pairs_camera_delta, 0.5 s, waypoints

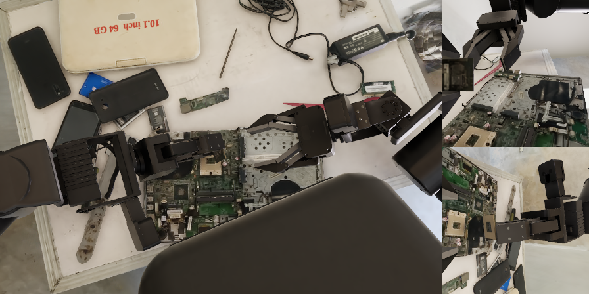R 63 1 672, -91 23 33, -18 -97 18, 54. L -19 -2 656, 86 -20 48, -43 23 87, 37. Camera 758, 0 -19 -98

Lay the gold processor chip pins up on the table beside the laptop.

R: position x=-18 y=-19 z=-32 rotation rx=-4.1 ry=-14.3 rz=-4.3 grip=-1 | L: position x=-3 y=-2 z=-12 rotation rx=+2.6 ry=+15.2 rz=-5.8 grip=-7
